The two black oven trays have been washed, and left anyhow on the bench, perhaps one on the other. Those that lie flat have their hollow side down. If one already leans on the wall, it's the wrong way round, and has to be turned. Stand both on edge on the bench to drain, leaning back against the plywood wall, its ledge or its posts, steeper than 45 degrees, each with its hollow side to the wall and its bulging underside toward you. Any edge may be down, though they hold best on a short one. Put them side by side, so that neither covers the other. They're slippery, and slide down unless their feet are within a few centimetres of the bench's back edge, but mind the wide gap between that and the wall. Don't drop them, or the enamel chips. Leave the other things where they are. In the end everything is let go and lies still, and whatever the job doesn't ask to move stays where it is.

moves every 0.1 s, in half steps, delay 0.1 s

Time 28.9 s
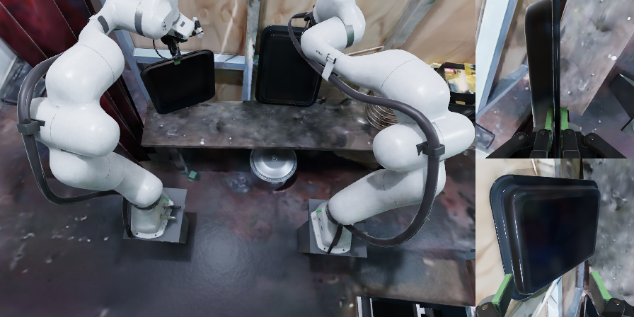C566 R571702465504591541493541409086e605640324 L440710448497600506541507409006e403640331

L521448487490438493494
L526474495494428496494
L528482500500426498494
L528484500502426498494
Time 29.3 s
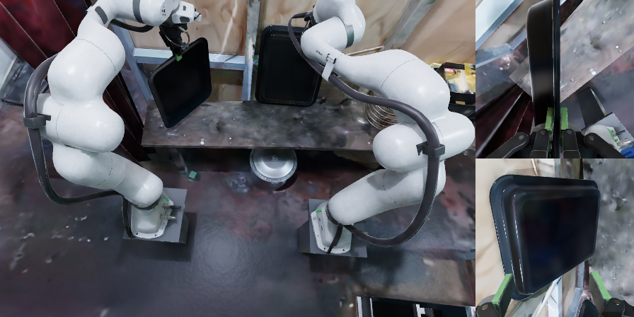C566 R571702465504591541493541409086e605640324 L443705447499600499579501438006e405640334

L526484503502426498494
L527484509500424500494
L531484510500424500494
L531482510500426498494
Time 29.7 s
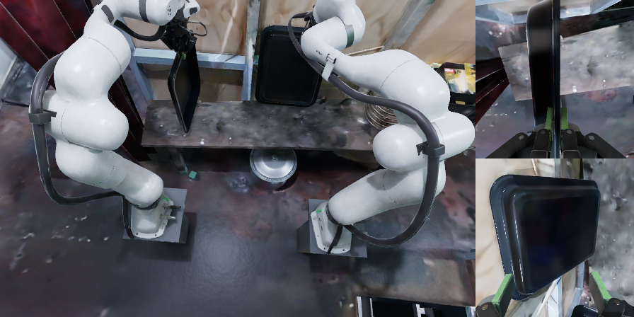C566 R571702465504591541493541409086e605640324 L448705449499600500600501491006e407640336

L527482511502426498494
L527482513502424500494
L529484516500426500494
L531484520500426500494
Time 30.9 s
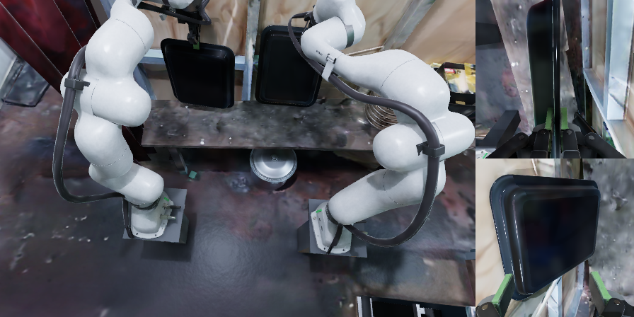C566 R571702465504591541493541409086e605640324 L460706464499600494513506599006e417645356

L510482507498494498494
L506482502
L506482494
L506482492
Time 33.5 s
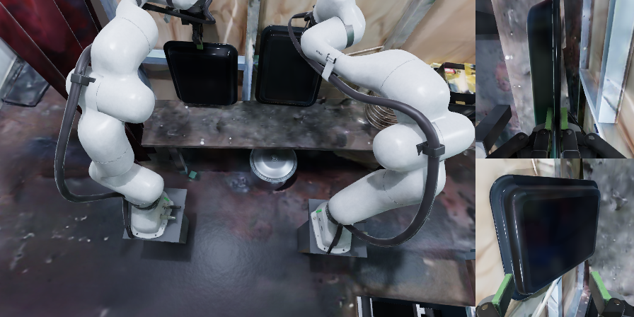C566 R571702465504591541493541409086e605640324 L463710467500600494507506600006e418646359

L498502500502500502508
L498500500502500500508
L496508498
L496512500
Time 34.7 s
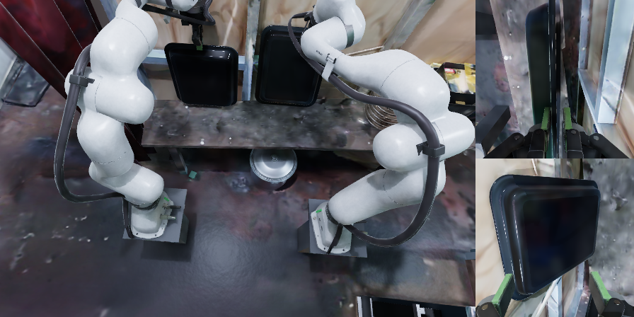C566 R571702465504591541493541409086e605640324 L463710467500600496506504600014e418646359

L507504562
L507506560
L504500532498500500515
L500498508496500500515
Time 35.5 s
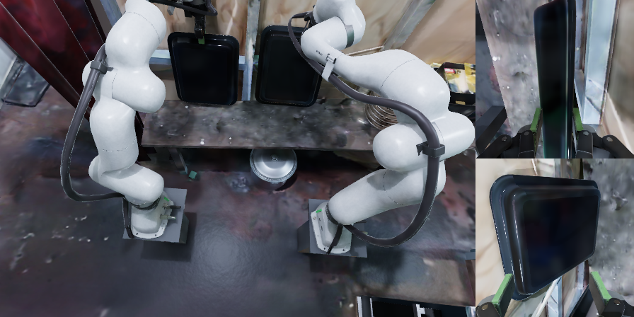C566 R571702465504591541493541409086e605640324 L464712479500600494507506600035e422653371

L500514502506500500527
L500516506508500500518
L498522506512500499526
L498524508516500499517
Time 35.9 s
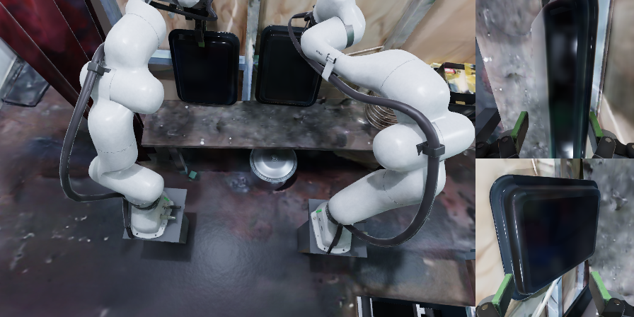C566 R571702465504591541493541409086e605640324 L464716482501600500508500600070e422651369

L501528524522498499515
L502528540526498499507
L503526548528500500500
L502526542528500500500
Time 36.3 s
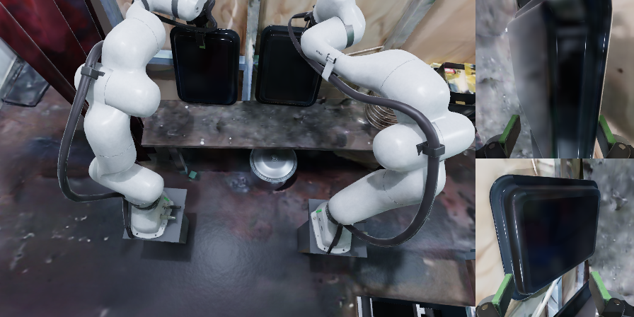C566 R571702465504591541493541409086e605640324 L465721489502598517507483598086e420649365

L502522532526500499500
L502520528526500497500
L499514518520498499500
L499508512516498501500
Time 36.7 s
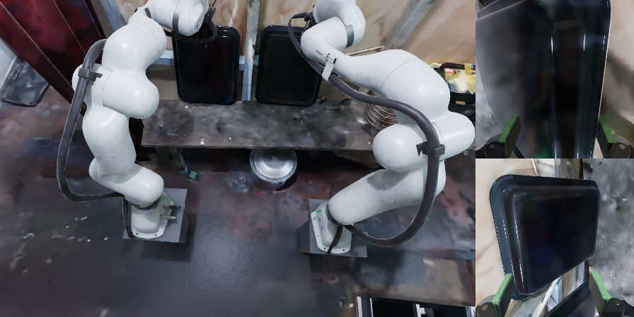C566 R571702465504591541493541409085e605640324 L465725497503593536507464593086e420648363

L498502500506500502500
L500502498
L500500496
L500500496
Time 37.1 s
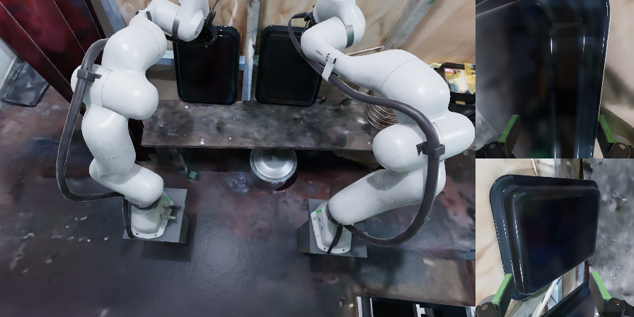C566 R571702465504591541493541409085e605640324 L465726498503591541507459591086e420648362

L500500496
L500500496
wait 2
L500496498
L500490498
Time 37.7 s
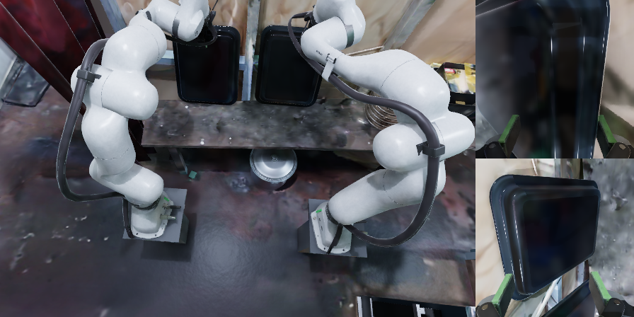C566 R571702465504591541493541409085e605640324 L465726498503591541507459591086e420647362

L500482498
L500478500
L500470494
L499462490
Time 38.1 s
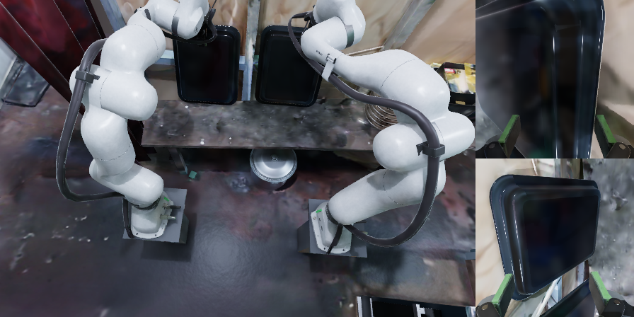C566 R571702465504591541493541409085e605640324 L465722497503592540507460591086e419647360

L492448470
L485442455
L476444427
L471450413
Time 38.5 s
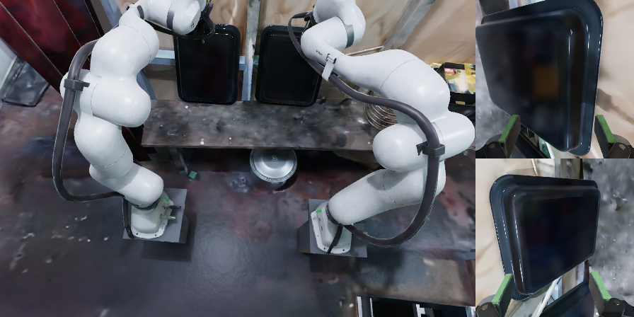C566 R571702465504591541493541409085e605640324 L464713492503592540507460591086e417644355

L469464416
L470474428
L484490467
L496498494
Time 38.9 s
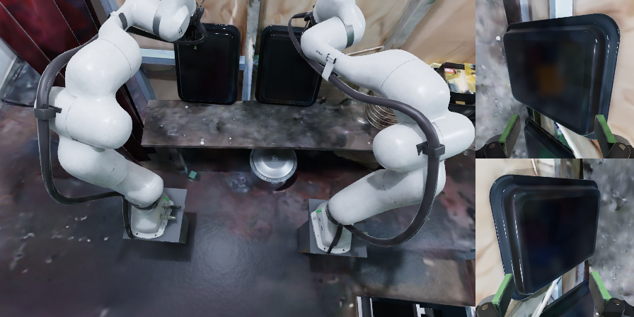C566 R571702465504591541493541409085e605640324 L457705473503592540507460591086e409640337

L503500510
L502498508
L500494506
L500496504
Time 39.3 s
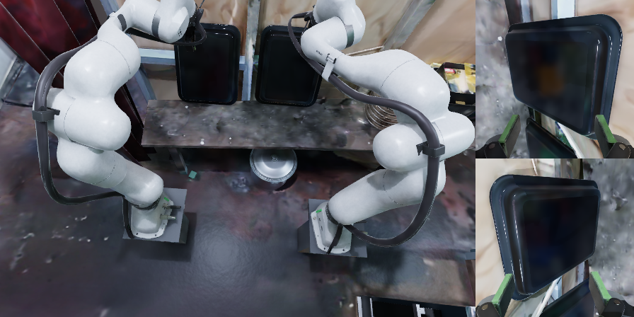C566 R571702465504591541493541409085e605640324 L457705473503592540507460591086e408640336

hold
hold
hold
hold
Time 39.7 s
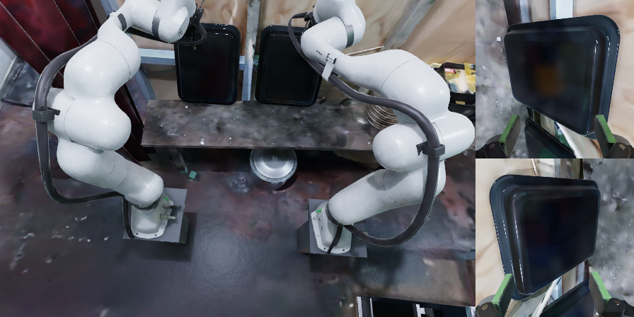C566 R571702465504591541493541409085e605640324 L457704473503591540507460591086e408640336

hold
hold
hold
hold
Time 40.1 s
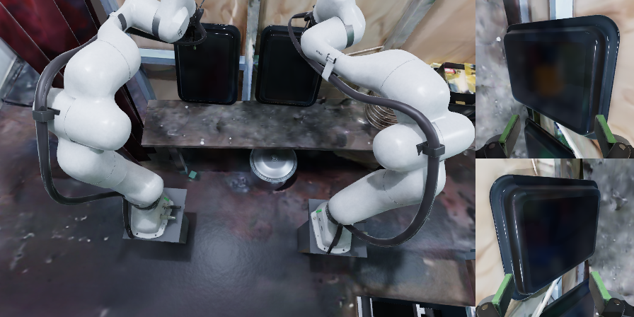C566 R571702465504591541493541409085e605640324 L457704473503591540507459591086e408640336

hold
hold
hold
hold
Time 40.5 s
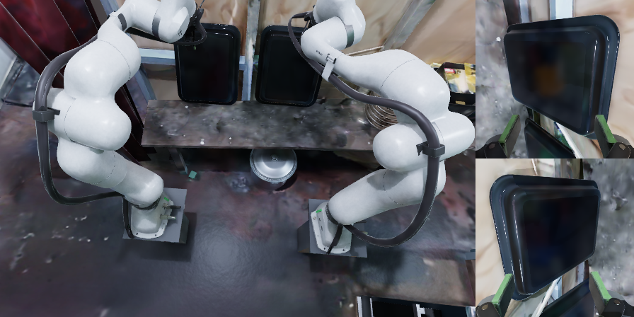C566 R571702465504591541493541409085e605640324 L457704473503591540507459591086e408640336

hold
hold
hold
hold
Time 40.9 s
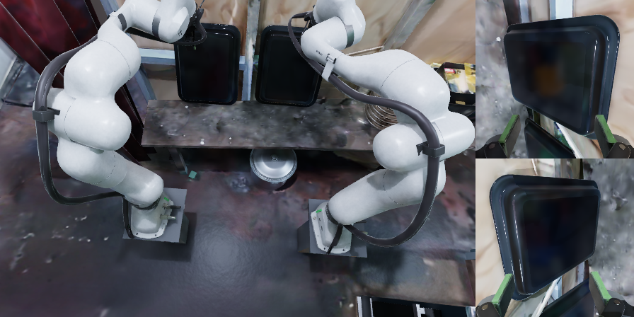C566 R571702465504591541493541409085e605640324 L457704473503591540507459591086e408640336

done
